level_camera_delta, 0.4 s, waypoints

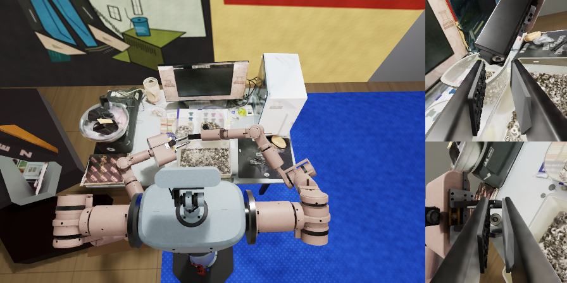R -96 1075 629, -92 37 14, 40 80 45, 9. L -121 1092 620, 85 19 49, 43 27 -86, 21. Camera 1278, 1 87 49, 100 -1 0

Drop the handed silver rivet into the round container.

R500500500500500500491 L503498502500500500499
